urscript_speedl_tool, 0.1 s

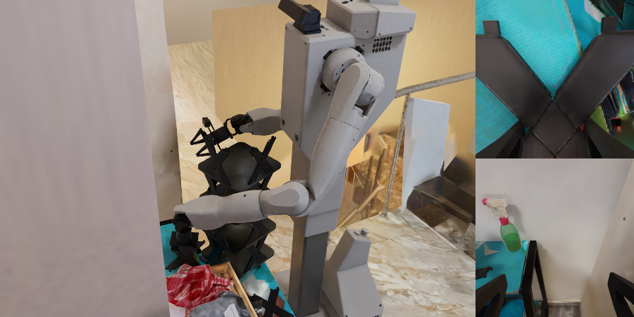R -173 1173 1789, -88 36 -32, -33 2 94, 89. L -202 1435 1444, -1 99 11, 100 1 -5, 51. Camera 1443, 0 56 83, 100 0 0

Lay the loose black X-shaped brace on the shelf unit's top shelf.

speedl(in_tool([0.000, 0.000, 0.000, 0.00, 0.00, 0.00]), a=5) # right
rq_move(2) # right
speedl(in_tool([0.005, -0.006, -0.016, 0.04, 0.00, 0.00]), a=5) # left
rq_move(225) # left
